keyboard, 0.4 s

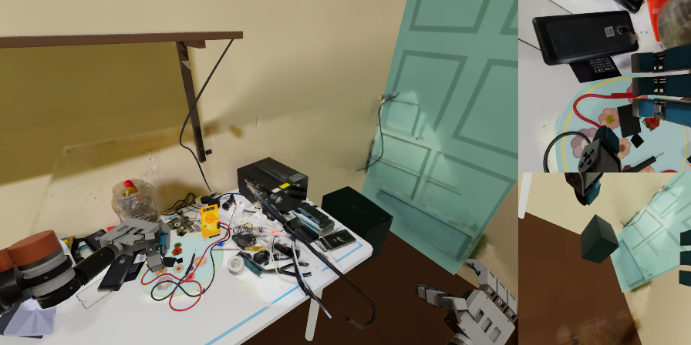R 517 664 440, -9 70 70, -99 -3 -10, 141, tips -102 -34 150, -164 -201 127, -135 -219 125, -105 -236 123. L -318 626 512, -2 99 -13, -32 12 94, 35, tips -100 66 135, -98 113 134, -71 128 132, -42 138 125. Base. Camera 655, 0 51 86, 100 1 0

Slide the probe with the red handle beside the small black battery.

L> a1 f7 z2
